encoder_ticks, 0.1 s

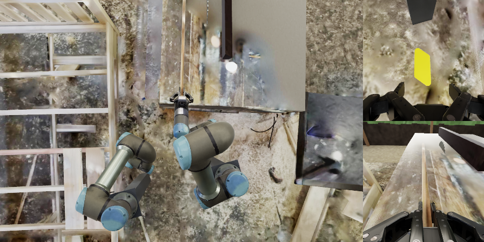R joints 99 -51 136 -226 -111 -163, 547 -178 38, 78 -24 -58, -30 -95 0, 18. L joints 50 42 71 -198 -92 -22, 270 244 -743, -8 4 -100, 30 95 1, 88. Camera 293 -75 1390, 6 -4 -100, -26 -97 2
3177,1463,3590,-521,785,191,18,2616,2520,2852,-201,999,1799,88

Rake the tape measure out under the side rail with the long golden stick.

3178,1493,3584,-545,784,192,0,2600,2597,2718,-137,995,1784,88
